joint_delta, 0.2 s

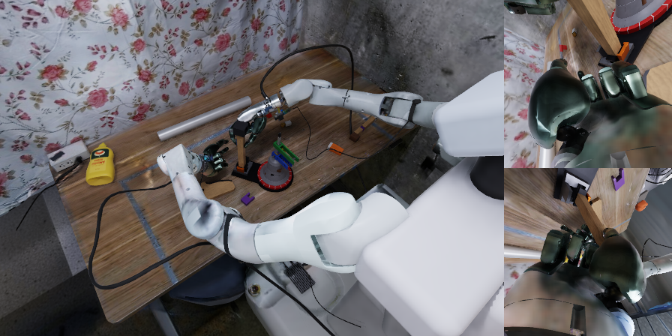R joints -15 -28 -50 -71 0 19 38, 542 90 163, -47 73 -50, -84 -54 0, 20, tips 43 -141 242, 43 -171 241, 37 -138 147, 59 -137 142, 72 -143 123. L joints 10 37 48 -58 -72 59 -14, 624 104 89, 10 -99 -2, 7 3 -100, 34, tips -34 149 231, -32 194 230, -9 153 138, 12 156 132, 27 165 118. Camera -57 482 1002, 47 -35 -81, -59 -80 0

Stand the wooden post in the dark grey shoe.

R498505496511496509495480 L500500500500500500500502t500500500i500499500r500500500
